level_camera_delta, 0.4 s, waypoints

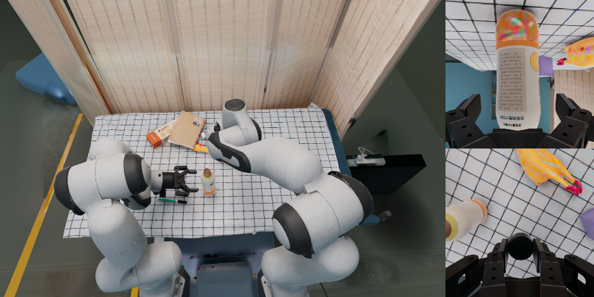R 28 983 610, -1 100 0, 88 1 47, 27. L -136 1093 556, 94 32 14, -15 -1 99, 81. Camera 1219, -1 83 56, 100 1 0

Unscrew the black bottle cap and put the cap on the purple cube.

R566529528500543499473 L466498483502508553479
